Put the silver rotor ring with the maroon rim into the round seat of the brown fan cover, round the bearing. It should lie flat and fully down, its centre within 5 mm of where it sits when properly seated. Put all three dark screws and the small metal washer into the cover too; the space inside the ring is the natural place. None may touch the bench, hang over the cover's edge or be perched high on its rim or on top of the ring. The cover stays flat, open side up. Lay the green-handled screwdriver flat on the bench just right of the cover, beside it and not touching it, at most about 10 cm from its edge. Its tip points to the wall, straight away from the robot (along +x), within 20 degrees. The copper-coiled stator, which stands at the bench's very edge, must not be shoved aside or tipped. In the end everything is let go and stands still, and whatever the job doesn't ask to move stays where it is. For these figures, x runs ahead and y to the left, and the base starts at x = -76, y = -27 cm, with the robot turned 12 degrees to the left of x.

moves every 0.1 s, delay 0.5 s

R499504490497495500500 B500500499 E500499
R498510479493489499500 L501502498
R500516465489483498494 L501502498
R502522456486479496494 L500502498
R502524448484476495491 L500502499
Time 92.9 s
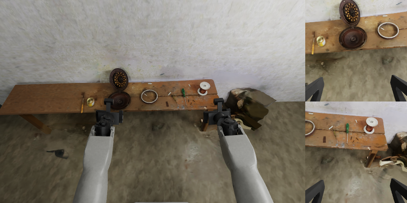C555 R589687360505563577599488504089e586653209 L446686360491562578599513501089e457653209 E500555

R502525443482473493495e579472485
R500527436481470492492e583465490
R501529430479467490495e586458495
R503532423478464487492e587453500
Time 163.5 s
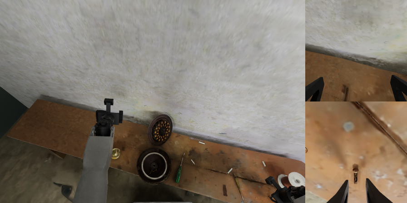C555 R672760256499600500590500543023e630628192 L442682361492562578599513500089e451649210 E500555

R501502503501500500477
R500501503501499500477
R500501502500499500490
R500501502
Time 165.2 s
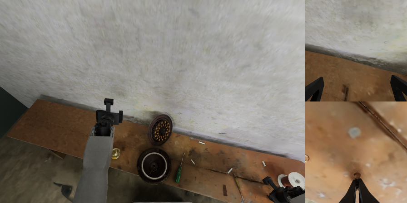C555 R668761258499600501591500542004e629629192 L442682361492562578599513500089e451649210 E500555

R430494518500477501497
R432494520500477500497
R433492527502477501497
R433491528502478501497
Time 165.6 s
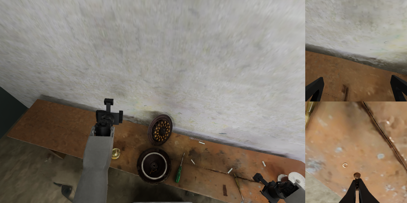C555 R651752263501600501578499563004e633624184 L442682361492562578599513500089e451649210 E500555

R433492525501478501497
R431493525501478501497
R431493526501478501497
R429492527501478501497
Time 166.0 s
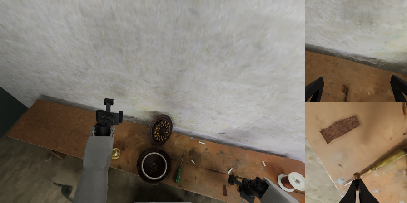C555 R620752266499600499552501585004e632625186 L442682361492562578599513500089e451649210 E500555

R427492527501477501497
R428492528502482502497
R428492528502487502497
R427493525501494501497
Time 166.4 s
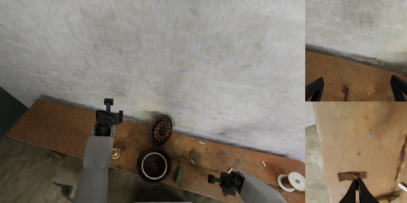C555 R596749274500600499522501598004e630629195 L442682361492562578599513500089e451649210 E500555

R426494524
R425495522
R424495520
R425495520
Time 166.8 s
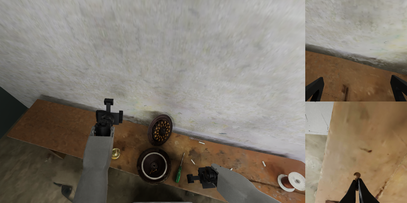C555 R568747282500600500493500600004e622635207 L442682361492562578599513500089e451649210 E500555

R425496520
R439510517
R451525513
R472530506
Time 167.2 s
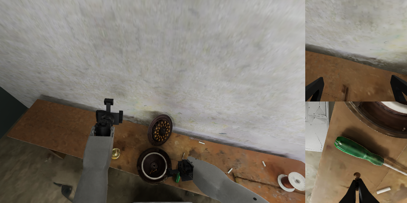C555 R540745290500600500489500599004e605642218 L442682361492562578599513500089e451649210 E500555

R488527501
R498516499499500500521
R501507499499500500521
R499501500500500501516
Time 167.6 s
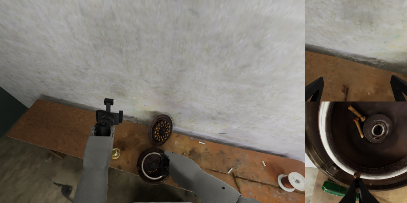C555 R514747297499600500490500599004e585647226 L442682361492562578599513500089e451649210 E500555

hold
hold
hold
hold
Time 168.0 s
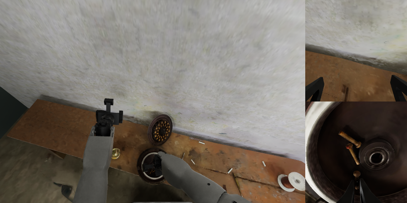C555 R510756298500600500489500599015e575648229 L442682361492562578599513500089e451649210 E500555

hold
hold
hold
hold
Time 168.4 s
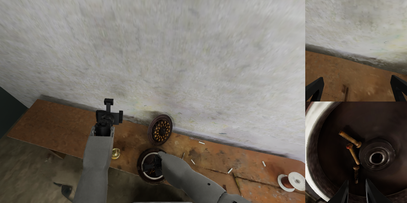C555 R509756298499600499489501599023e575648229 L442682361492562578599513500089e451649210 E500555

R503488500
R506475499
R526472493
R545475487
R565491478
R576504475
R577510474e550490468
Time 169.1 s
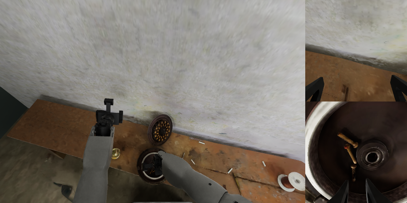C555 R509752299497600501489499599023e578647229 L442682361492562578599513500089e451649210 E500555

R573510474e546487468
R570509474
R569508475
R570507475499503499500
